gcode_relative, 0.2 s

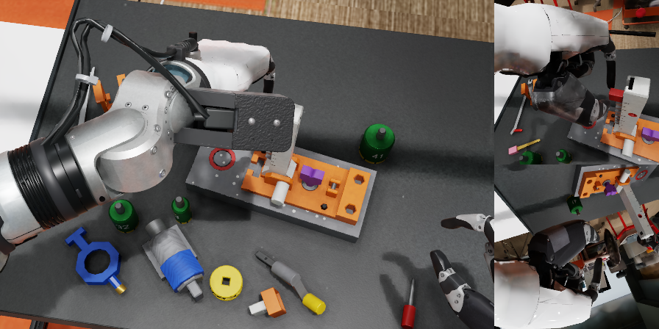R 283 -187 219, 56 71 -42, 64 -6 76, 28, tips 11 84 183, 0 126 182, -11 82 116, -28 85 117, -46 87 119. L 411 -4 171, -4 -34 -94, -99 15 -1, 20, tips 6 -85 182, -4 -123 179, -16 -84 118, -33 -83 117, -51 -87 118. Camera 93 -33 765, 40 6 -91, 14 -99 0

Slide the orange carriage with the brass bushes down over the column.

T1 G91 G1 X0.0 Y0.0 Z0.0 A0.0 B0.0 C0.0 S34.3
T1 M100 (thumb) 0.0 -0.9 0.3
T2 G91 G1 X0.6 Y6.0 Z14.7 A0.1 B0.1 C0.1 S26.2
